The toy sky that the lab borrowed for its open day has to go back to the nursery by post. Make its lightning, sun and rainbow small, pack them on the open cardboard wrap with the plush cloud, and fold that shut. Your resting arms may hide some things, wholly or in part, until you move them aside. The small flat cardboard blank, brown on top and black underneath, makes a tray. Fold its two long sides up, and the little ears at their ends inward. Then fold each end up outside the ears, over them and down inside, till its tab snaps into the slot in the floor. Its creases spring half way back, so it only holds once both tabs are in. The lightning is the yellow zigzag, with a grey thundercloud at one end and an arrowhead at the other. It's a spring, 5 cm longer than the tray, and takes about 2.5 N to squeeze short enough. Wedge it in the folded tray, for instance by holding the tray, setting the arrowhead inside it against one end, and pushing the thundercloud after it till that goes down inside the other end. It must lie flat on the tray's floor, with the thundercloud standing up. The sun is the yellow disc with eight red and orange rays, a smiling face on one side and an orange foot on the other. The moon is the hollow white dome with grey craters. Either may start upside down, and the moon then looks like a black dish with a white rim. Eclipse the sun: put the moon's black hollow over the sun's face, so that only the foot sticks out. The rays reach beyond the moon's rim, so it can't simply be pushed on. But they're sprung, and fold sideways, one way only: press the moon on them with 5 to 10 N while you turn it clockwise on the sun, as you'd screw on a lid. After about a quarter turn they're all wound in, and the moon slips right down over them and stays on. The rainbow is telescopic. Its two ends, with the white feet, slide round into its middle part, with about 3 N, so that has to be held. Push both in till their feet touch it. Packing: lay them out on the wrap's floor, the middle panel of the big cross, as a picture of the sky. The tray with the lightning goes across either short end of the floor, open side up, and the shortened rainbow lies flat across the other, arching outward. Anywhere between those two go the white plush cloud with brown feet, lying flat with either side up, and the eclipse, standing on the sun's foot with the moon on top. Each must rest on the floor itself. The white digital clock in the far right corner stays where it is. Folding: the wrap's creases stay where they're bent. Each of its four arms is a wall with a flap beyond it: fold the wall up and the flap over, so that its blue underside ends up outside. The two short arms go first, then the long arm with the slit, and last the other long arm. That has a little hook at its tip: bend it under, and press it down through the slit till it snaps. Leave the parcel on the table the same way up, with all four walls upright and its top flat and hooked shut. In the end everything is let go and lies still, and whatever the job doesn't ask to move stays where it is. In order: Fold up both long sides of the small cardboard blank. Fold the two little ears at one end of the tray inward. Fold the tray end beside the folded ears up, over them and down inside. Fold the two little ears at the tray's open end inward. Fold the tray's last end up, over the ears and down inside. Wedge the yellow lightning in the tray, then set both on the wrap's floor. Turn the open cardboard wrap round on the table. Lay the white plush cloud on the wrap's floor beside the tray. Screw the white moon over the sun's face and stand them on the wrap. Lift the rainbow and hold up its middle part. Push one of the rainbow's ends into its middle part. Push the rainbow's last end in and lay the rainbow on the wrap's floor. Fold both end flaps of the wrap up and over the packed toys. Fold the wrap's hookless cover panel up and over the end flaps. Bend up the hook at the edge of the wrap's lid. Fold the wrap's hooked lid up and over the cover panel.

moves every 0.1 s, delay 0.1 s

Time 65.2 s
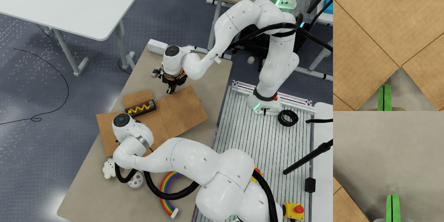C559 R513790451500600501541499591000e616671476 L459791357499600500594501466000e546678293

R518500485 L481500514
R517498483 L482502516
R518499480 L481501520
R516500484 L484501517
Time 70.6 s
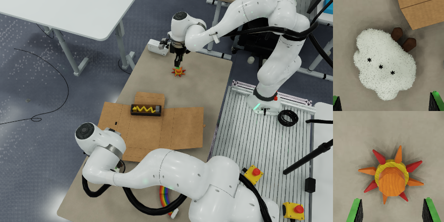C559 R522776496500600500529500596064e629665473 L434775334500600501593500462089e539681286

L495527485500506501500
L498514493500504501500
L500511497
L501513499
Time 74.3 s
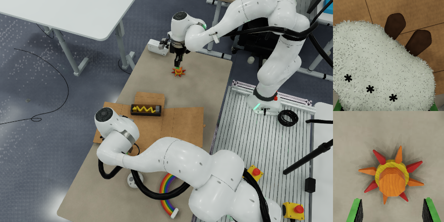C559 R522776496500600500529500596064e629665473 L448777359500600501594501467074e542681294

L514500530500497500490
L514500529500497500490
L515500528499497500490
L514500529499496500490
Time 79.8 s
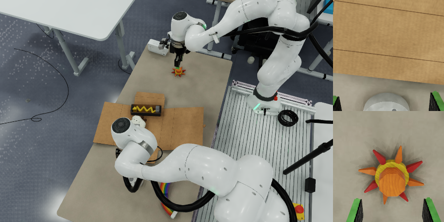C559 R522776496500600500529500596064e629665473 L465776344500600500600500507090e559668283

L502503466500495500500
L501501477501497500500
L503501487501498500500
L502502487500497500500
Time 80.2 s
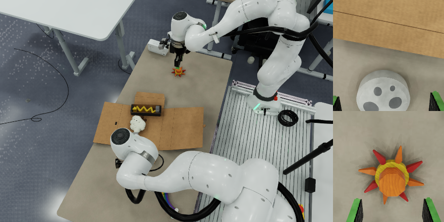C559 R522776496500600500529500596064e629665473 L465777334500600500599500512090e561666280

L501502482
L501500486500498500500
L501501492
L501501493
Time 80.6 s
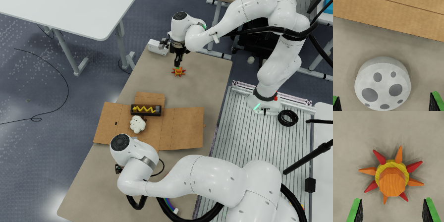C559 R522776496500600500529500596064e629665473 L466777328500600500599500516090e562665278

L500501492500499500500
L500501492
L501501493501498500500
L501501494
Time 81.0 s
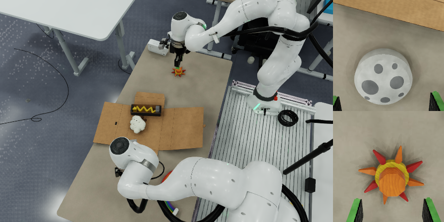C559 R522776496500600500529500596064e629665473 L466777325500600500598500518090e563665277

L501500496
hold
hold
hold
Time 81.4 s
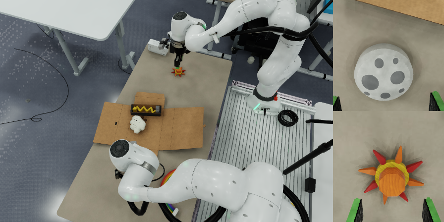C559 R522776496500600500529500596064e628665474 L466777324500600500598500518090e563665277

R500510500500498500500 L500513500
R500518500 L499522499
R499520501501498501500 L498524499
R499514502 L497517499
R500510500 L499511499
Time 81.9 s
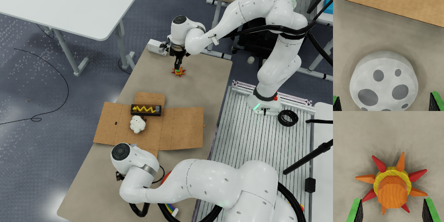C559 R522783496500600500526500596064e627666476 L466786323500600500598500518090e560666278

R500510500 L500512499
R499507501 L499508500
R500504501 L499506500
R500504500 L500505500
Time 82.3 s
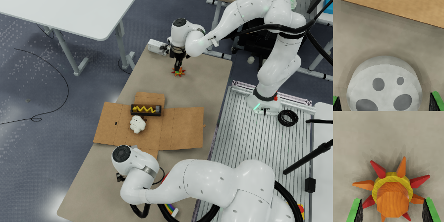C559 R522786496500600500526500596064e626667477 L466789323500600500598500518090e559667279

R500506500 L500508500
R500507501 L499509500
R500507501 L499508500
R500505501 L500506500
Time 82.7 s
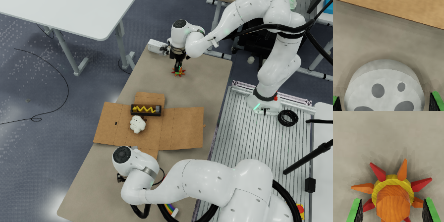C559 R522788496500600500526500596064e625667478 L466792323500600500598500518090e558667280

R499503500 L500503500
hold
hold
hold
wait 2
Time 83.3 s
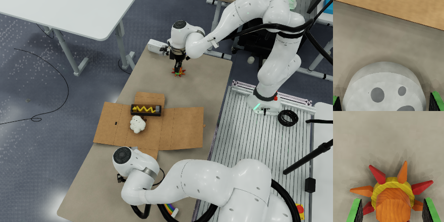C559 R522789496500600500526500596064e625668478 L466793323500600501598500518090e557668280

hold
R500500500500500500460 L500500500500500500460
R500500500500500500460 L500499500500500500460
R500500500500500500460 L500500500500500500460
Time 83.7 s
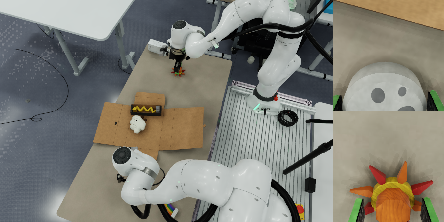C559 R522789496500600500526500596052e625668478 L466793323500600501598500518078e557668280

R500500500500500500460 L500500500500500500460
R500500500500500500460 L500485500500500500460
R501500500500500500465 L500470500500500500460
R501500500500500500465 L502464499
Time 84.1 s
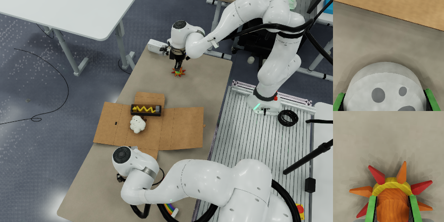C559 R522789496500600500526500596034e625668478 L465787324500600501598500518078e559667279

R501500500500500500466 L505468503501500500490
L507472508502501500490
L506478508
R501485500 L508482509507502499490
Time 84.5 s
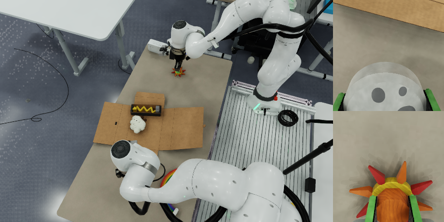C559 R522789496500600500526500596034e626667477 L467775326499600503599500517078e565664276

R501470500 L509488512513503498490
R501466499 L510489512513503499490
R500469492498500500490 L513486514513503499490
R499472488496500500490 L515485521515504499490
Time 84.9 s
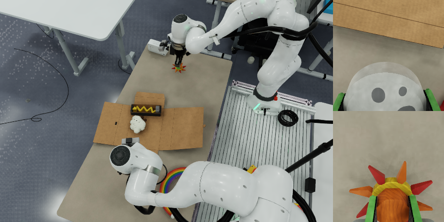C559 R522777495499600500527500596034e629665473 L471770332502598521599495512078e569663273

R499477491 L511490516512503499490
R499479483492500502490 L511489515512503499490
R497484473485500505490 L514486521516504499490
R499487482488500504490 L512489515512503499490
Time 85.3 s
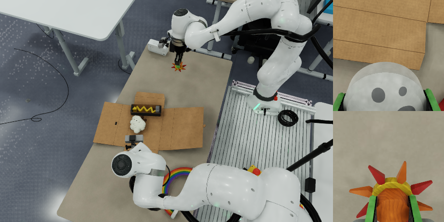C559 R521769488496599488527513595034e631664469 L475764340505591541600492505078e573662272

R500487480490500503490 L512490512510503499490
R497488470487500504490 L513488518513504499490
R498488474488500504490 L512488517513503499490
R499487476489500503490 L513489514512502499490
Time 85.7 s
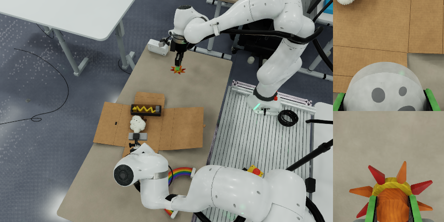C559 R520764478491596472527529592034e633663466 L480760347508583556600490499078e575661270

R497487469486500504490 L514486519514504499490
R497488475488500504490 L512488517512503499490
R499487476489500504490 L512489515512503499490
R498486470486500505490 L514486518514504499490
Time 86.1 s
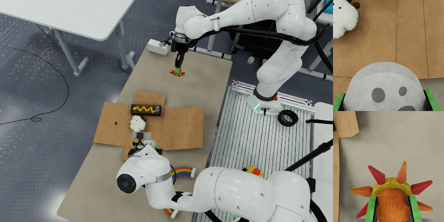C559 R519759468486589456525546585034e635662463 L485755353512572569599490493078e577661269

R498488474488500504490 L513488516512503499490
R499488476489500504490 L512489515512503499490
R497485470486500504490 L514485518515504499490
R497487474489500504490 L511488515512503499490
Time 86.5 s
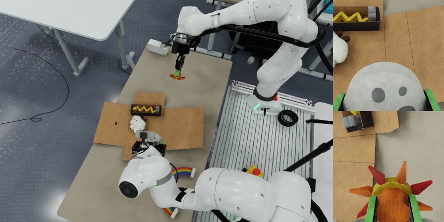C559 R518754456480577440522563574034e636662461 L490749361517555581598491486078e577661269

R498488476490500504490 L511490515511503499490
R497485470486500505490 L514486519514504498490
R498488474488500504490 L511488516512503498490
R498488476489501504490 L510490515512503499490
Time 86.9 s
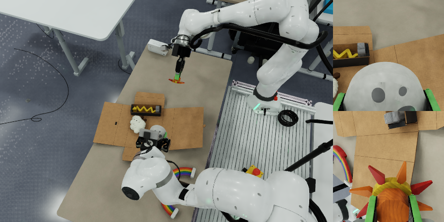C559 R517749445476565428519576562034e637661460 L495745368522541589598492480078e576661270

R497485470486500505490 L513485519515504499490
R498487474488500504490 L512489516512503499490
R497489476489500504490 L511491515511503499490
R496484471486500505490 L514484518514504499490
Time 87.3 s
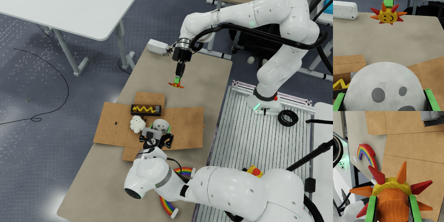C559 R515744435472551418515586548034e637661459 L499740375526524593596495474078e573662271

R497487474488500504490 L511488515512503499490
R497489476489501504490 L510491515512503499490
R496484471486501505490 L513484518515504499490
R497488474488500505490 L512489516512503498490
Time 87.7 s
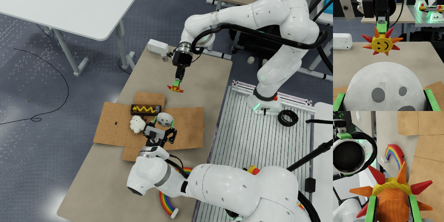C559 R514738423469532410510595530034e636661459 L505734382532504595595500468078e570662274

R497489477490500504490 L504498508504501499490
R496485477488500504490 L501497500
R497487474488500504490 L501496498
R498494486494500503490 L502499499
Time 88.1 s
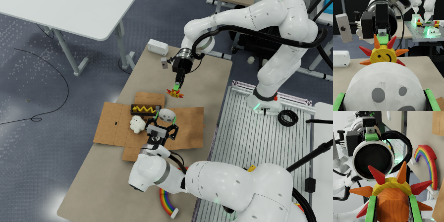C559 R513734413468516407505599515034e635662460 L505733384532500595595501468078e568663275

R498493490495500503490 L502499499
R498491489494500502490 L502499499
R498493486494500502490 L502499499
R498495490495500502490 L502499499
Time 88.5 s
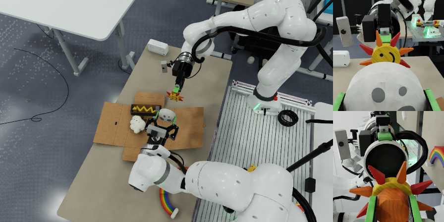C559 R513732409467509406503600508034e634662461 L505733384532500595595501468078e568663275

R498494492496500502490 L502499499
R499494492496500502490 L502499499
R499494492496500502490
R499494492496500502490
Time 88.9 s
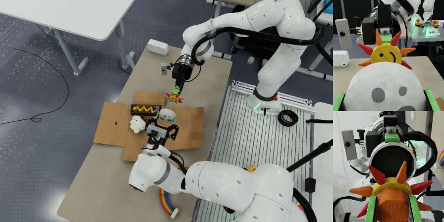C559 R513730406467504406501600503034e633662462 L506733384533500595595500467078e569663275

R498495494497500502490
R499497496
R499497498
R499497499
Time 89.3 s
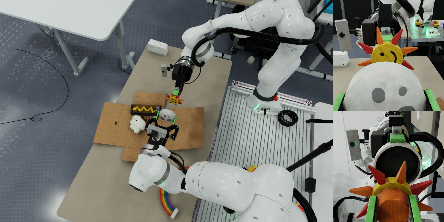C559 R512730405467501406500600501034e632663462 L506733384533500595595500467078e569663275

R499497499
R499497499
R499498499
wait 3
R495503488
R491506479
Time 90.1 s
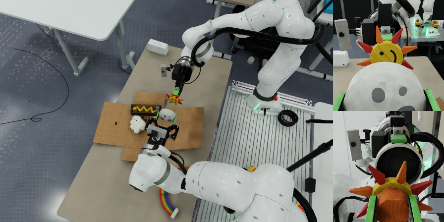C559 R512730403467500406499600501034e631663463 L506733384533500595595500467078e569663275

R491506482
R492503488
R493502489499500500490
R493504484
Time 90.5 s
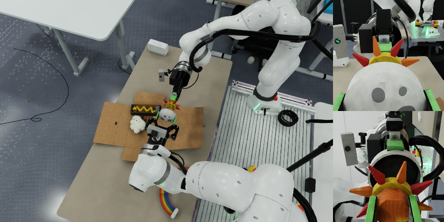C559 R509731396467500406500600500034e628664465 L506733384533500595595500467078e569663275

R496503491
R497500496
R497499494
R497500491
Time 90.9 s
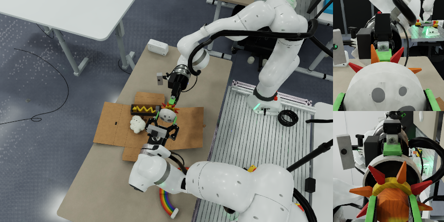C559 R507732393467500406500600500034e625665467 L506733384533500595595500467078e569663275

R497500495
R498500497
R497499495
R497500492
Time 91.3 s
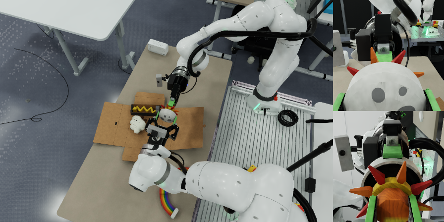C559 R507732391467500406500600500034e625666467 L506733384533500595595500467078e569663275

R497500493
R498500497
hold
hold
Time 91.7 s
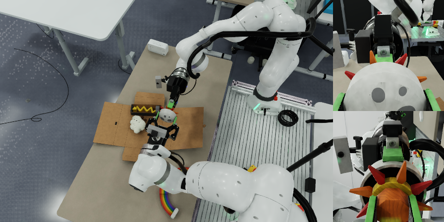C559 R506732389467500406500600500034e624666467 L506733384533500595595500467078e569663275

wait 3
R500501498
R499501497497500492490
R499501496494500484490
R498500497494500482490
R498499497494500482490
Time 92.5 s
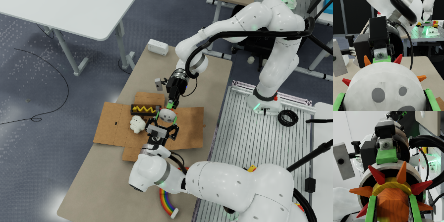C559 R505733388467500406518598493034e623666468 L506733384533500595595500467078e569663275

R499499495494500482490
R499499494494500482490
R500499494494500482490
R500499494494500482490 L501500502
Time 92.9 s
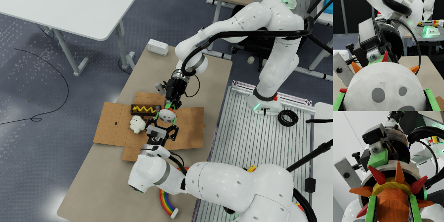C559 R505733387466500406544588484034e622667468 L505733383532500595595500468078e569663275

R500499494493499482490 L502500503
R500499494494499482490 L502500503
R500499494494499482490 L502500503
R501498493494500482490 L503500504
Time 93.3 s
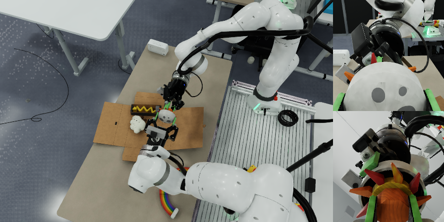C559 R504733387466500406566571476034e622667469 L505733383532500595595500468078e569663275

R501498493494500482490 L504500504
R501499493494500482490 L504500504
R501498494494499482490 L504500505
R501498494494499483490 L504500505
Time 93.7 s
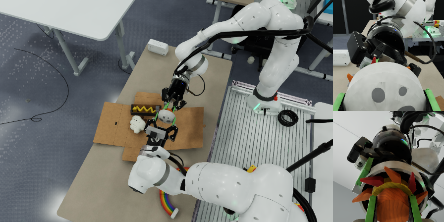C559 R504733386466500406583547470034e622667469 L504733382532500595595500468078e568663275

R501498494494499483490 L504500505
R501499494494499482490 L504500505
R501499494493499482490 L504500505
R501499494493500482490 L504500504
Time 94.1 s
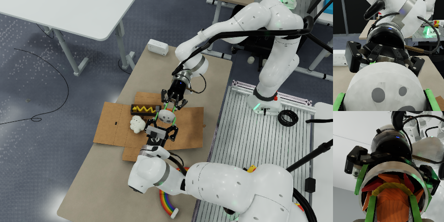C559 R505733385467500406592521468034e622667469 L505733383533500594594500467078e569663275

R499499496494500482490e501499494 L500501502
R499498495494500482490e502498493
R499497494494500482490
R500497494494500482490 L501501501
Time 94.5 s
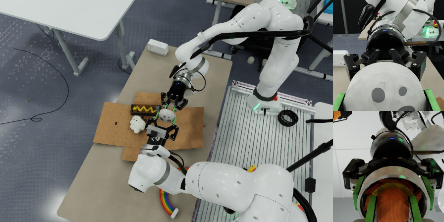C559 R504734384466500406594491466034e622667468 L505733383532500595595500468078e569663275

R500497495494499482490 L502501502
R500497495494499482490 L503501503
R500497495494500482490 L503501503
R500497494494500482490 L503501503
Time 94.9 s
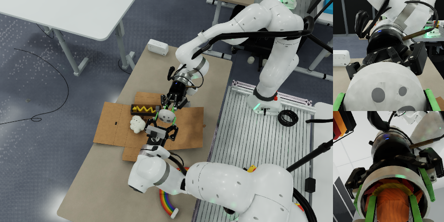C559 R504734384467500406588463469034e622667467 L505733383532500595595500468078e569663275

R500497495496500490490 L503501503
R501497496 L504501504
R502497497 L504501504
R502497497 L504501504
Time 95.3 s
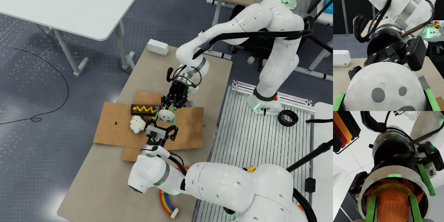C559 R504734384466500406584455470034e622667467 L505733383532500595595500468078e569663275

R500500500 L503501503
L503501503
L503501503
L503501502
L502500502
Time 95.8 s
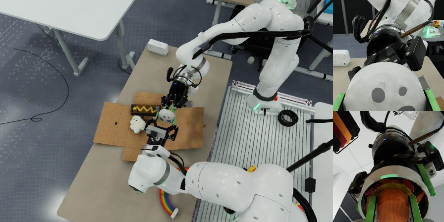C559 R504734384467499406584455470034e622667468 L505733383532500595595500468078e569663275

L502500502
L502500502
L503500502
L503500502
L503500502
L503500502
L503500502
R501499500500500500520 L503500502
R501499502500500500520 L503500502
R501499501500500500520 L502500502
R501499501500500500513
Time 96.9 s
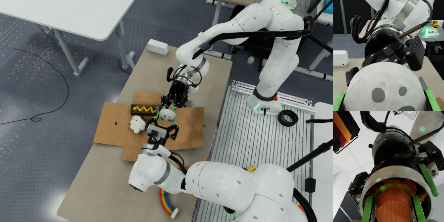C559 R504734384467499406584455471049e623666468 L506733384533500594594500467078e569663275

R506500515500500500505 L499500499
R510500529
R512500530
R509502525502499502500
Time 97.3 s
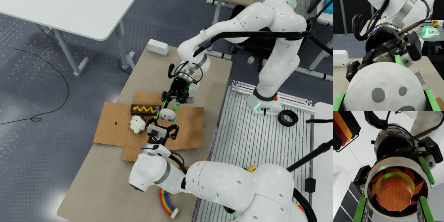C559 R507734393466499406584455470054e625665467 L506733384533500594594500467078e568663275

R507505524503498504500
R504505524505497508495 L491512496
R502505518506496511495 L483525493499499499490
R500504508506496510500 L481528493
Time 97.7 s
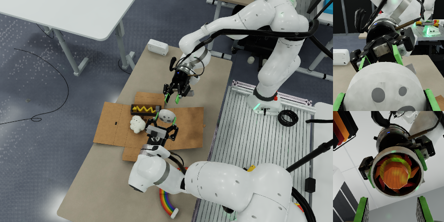C559 R508736402469502405590467470049e626665469 L502738382531501595595499469078e567663276

R498505510507496512500 L489516498493496498490
R498508514508496515500 L495506502487491495490
R496510515508495516492 L498504504484489494490
R496510515509495516492 L499508505485489494490
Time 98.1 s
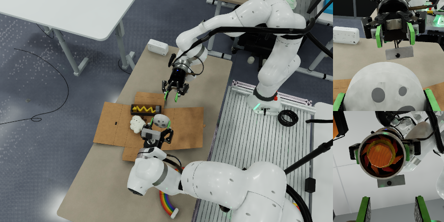C559 R507738406474506404596490473046e624667473 L499743383522513597597489479078e567664276

R496509515509495516491 L494512506486489494490
R497508515509495515500 L495509506486489494490
R497510514509495515494 L496508506486489494490
R496510515509495516500 L496510506485490495490
